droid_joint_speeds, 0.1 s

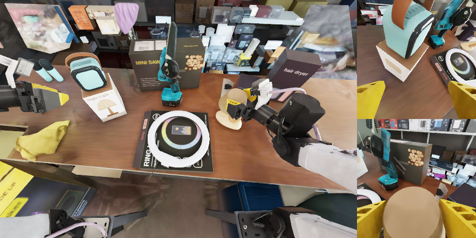R joints -1 78 30 36 -30 -11, 389 -234 188, 86 49 -17, 51 -86 9, 73. L joints 30 92 81 -57 54 42, 369 367 232, 60 -58 -55, -52 -81 29, 93. Camera 63 -7 548, 54 -2 -84, -2 -100 1

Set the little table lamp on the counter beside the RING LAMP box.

[-0.01, 0.05, -0.02, -0.06, -0.01, 0.00, 0.65, 0.02, 0.77, 0.79, -0.14, 0.41, 0.71, 0.00]
